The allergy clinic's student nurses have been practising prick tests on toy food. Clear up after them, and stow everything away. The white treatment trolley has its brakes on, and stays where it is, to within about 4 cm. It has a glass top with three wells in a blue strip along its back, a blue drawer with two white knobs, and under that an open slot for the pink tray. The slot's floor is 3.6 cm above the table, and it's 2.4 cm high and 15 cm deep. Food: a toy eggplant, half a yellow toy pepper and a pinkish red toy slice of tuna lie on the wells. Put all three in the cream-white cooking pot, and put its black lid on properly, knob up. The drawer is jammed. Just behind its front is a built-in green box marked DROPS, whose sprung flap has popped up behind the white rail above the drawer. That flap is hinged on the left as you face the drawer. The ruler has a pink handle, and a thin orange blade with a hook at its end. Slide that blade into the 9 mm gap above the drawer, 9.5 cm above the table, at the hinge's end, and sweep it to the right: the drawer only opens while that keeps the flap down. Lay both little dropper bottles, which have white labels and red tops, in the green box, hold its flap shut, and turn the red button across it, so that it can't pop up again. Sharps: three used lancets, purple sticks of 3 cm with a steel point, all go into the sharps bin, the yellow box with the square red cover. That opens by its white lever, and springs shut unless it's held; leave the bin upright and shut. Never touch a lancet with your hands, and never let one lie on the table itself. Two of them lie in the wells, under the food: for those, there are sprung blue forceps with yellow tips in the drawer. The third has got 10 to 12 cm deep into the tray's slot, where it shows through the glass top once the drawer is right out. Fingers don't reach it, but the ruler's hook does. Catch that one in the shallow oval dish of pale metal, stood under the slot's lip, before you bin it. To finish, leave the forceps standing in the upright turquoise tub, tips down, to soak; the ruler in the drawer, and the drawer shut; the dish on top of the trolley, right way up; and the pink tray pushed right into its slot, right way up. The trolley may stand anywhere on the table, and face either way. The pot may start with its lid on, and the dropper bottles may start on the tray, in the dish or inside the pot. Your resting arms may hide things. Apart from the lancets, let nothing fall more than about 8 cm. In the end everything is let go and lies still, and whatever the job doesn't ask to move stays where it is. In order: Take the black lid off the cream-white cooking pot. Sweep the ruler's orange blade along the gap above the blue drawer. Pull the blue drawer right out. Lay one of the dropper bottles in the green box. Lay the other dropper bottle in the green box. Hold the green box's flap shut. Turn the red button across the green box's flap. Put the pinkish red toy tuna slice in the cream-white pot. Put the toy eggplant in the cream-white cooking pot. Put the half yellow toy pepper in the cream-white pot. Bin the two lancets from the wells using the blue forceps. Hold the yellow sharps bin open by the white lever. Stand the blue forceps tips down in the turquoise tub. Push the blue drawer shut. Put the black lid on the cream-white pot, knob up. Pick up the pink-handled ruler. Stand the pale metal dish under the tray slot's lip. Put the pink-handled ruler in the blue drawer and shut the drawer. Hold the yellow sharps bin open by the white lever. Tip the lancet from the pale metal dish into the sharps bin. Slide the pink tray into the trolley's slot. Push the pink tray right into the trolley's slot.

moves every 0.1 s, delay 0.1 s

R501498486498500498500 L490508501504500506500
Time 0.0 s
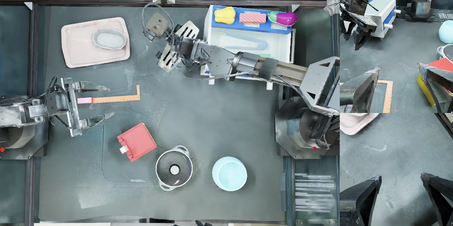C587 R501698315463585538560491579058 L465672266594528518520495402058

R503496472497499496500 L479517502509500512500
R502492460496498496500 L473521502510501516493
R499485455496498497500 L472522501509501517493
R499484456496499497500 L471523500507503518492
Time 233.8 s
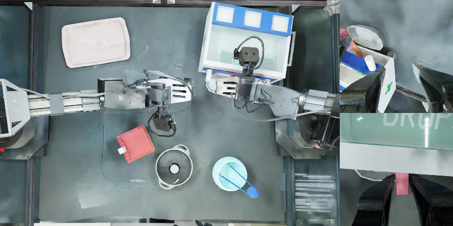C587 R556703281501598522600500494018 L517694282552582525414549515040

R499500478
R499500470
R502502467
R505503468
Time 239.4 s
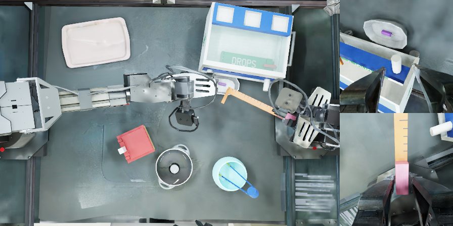C587 R587679257484598507542500591018 L534694286552582525415550516040

R504502515499490498490 L509517507
R504501515498491498490 L505511505
R502500514498491499490 L503503502500499499500
R501499512498493500490 L502501502
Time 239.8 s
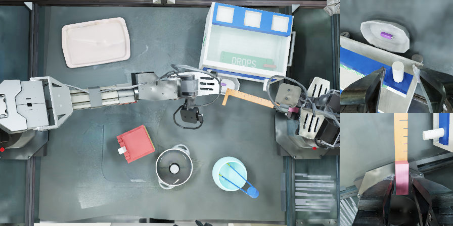C587 R589679263486599505529500596018 L536697288552582525415550516040

R499499510499494500490 L501501502
R499498509499495500490
R498498509499494500490 L501501500
R498498510499495501490
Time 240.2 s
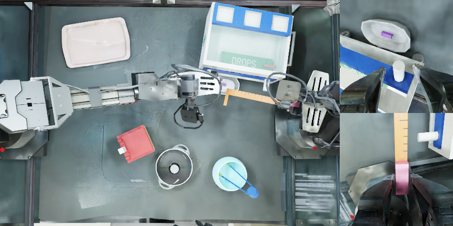C587 R590679266486599503521500598018 L536697288552581526415550516040

R498499509499495501490 L501500501
R498499507
R497498504
R497498502 L501498501
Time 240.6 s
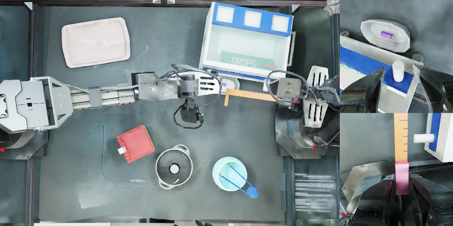C587 R590679268485599503517500599018 L536697288552582526415549516040

R497499501
R497499501
R497499501 L501499501
R498499501
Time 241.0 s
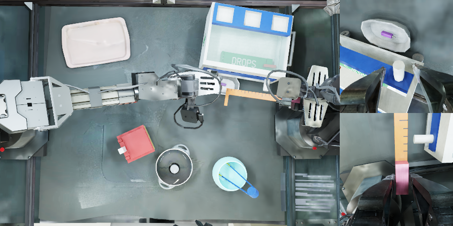C587 R590679268485599502516500599018 L536697288552581526415550515040

hold
hold
hold
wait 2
L500501500500500500460
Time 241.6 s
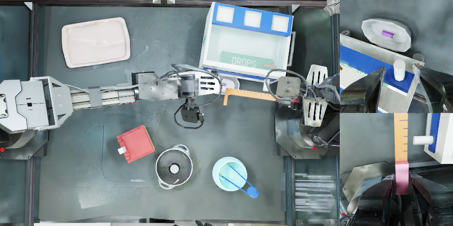C587 R589679268485599502516501599018 L536697288552581526415550515040

L500501500500500500460
L500501500500500500475
L501500500501500500487
L500501500501500500487
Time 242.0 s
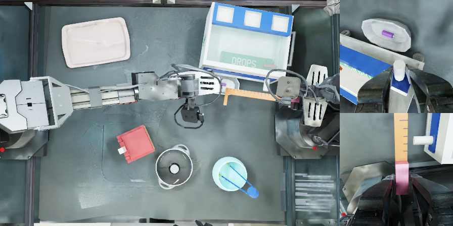C587 R589679268485599502516501599018 L536697288552581526415550515014

L500501500500500500487
hold
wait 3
L498501493
L498499485
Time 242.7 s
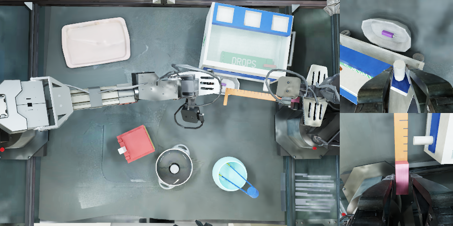C587 R589679268485599502516501599018 L536697288552581526415550515014

L495500472
L493500461
L491500453
L491500450
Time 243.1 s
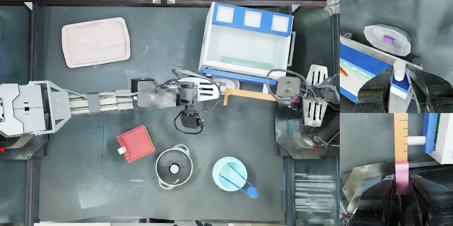C587 R589679268485599502516501599018 L535697283553581527415551514014

L490501450
L490500449
L490500448
L490501449
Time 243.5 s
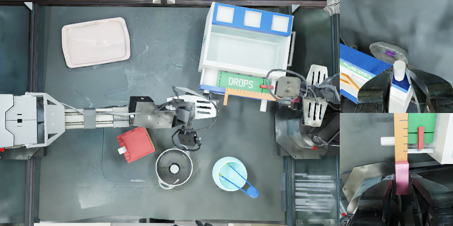C587 R589679268485599502516501599018 L533697269552581527415551513014

L490500452
L491500456
L492500461
L494500471
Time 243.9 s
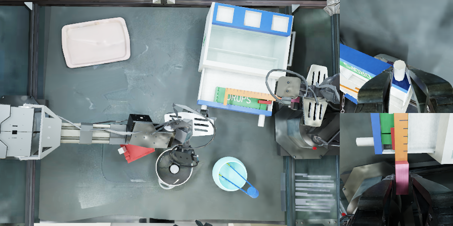C587 R589679268485599502516501599018 L531697259552581527415551513014

L495500473
L495499474
L494500473
L494500473
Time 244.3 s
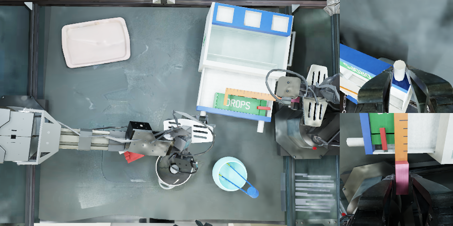C587 R589679268485599502516501599018 L531697255552581528415550513014

L494499475
L494500476
L495500476
L495499477
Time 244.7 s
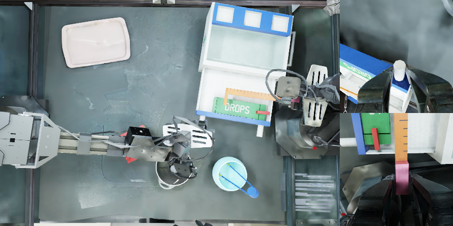C587 R589679268485599502516501599018 L530697252552581528415550513014

L496499480
L496499482
L496499484
L496500484
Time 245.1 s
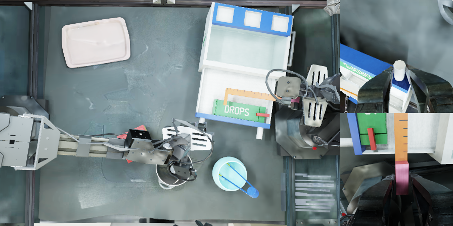C587 R589679268485599502516501599018 L530697250552581528415550513014

L496499485
L496500485
L497500487
L498500493
L499499498
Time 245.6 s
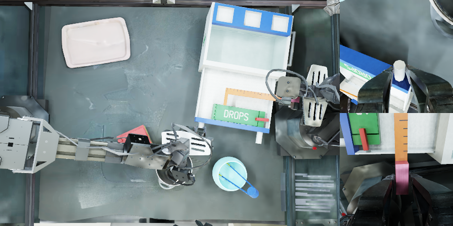C587 R589679268485599502516501599018 L529697246552581526415550515014

hold
hold
hold
hold
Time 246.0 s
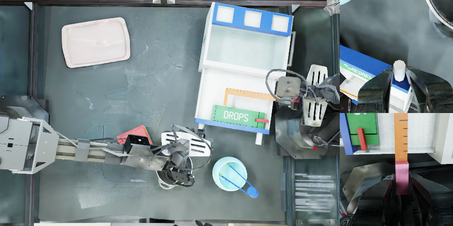C587 R589679268485599502516501599018 L529697246552581526415550515014

hold
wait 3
R492504503
R486509505500500502490
R481511507500500503490
